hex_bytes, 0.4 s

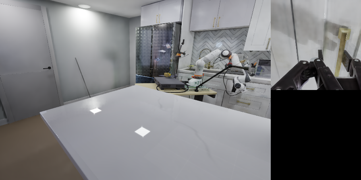R 1596 565 1789, 78 31 55, 21 -95 23, 38. Camera 404, 0 31 95, 100 0 0

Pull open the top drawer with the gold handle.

8027FC8058008008008F4
